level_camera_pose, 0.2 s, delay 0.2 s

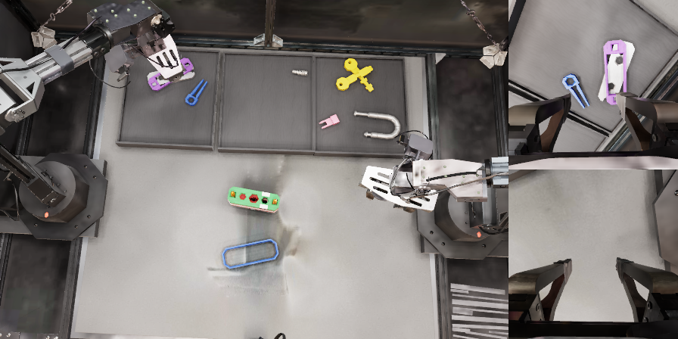R 287 959 163, 0 100 -1, 93 0 -36, 49. L -191 938 465, 0 100 0, -48 0 88, 49. Camera 1061, 0 97 23, 100 0 0
R572740291500600499593500464049 L452735366500600500452500588049

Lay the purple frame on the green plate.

L447742374499600499445500583049
